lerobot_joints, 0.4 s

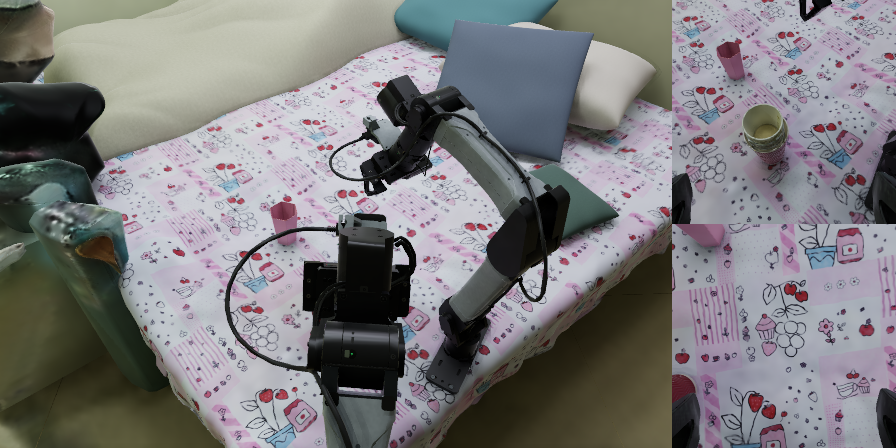R joints -24 76 91 -81 -2 -2, 253 -338 258, 39 -14 -91, -37 -93 -2, 89. L joints -62 62 91 -62 -4 0, 143 -18 368, 45 -70 -55, -86 -52 -4, 90. Camera -64 360 901, 37 -60 -71, -85 -53 0
{"right_j1.pos": -24.4, "right_j2.pos": 75.7, "right_j3.pos": 90.8, "right_j4.pos": -80.5, "right_j5.pos": -2.2, "right_j6.pos": -2.1, "right_grip.pos": 91, "left_j1.pos": -62.4, "left_j2.pos": 62.3, "left_j3.pos": 91.3, "left_j4.pos": -62.3, "left_j5.pos": -4.3, "left_j6.pos": 0.0, "left_grip.pos": 91}

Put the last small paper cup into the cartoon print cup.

{"done": true}
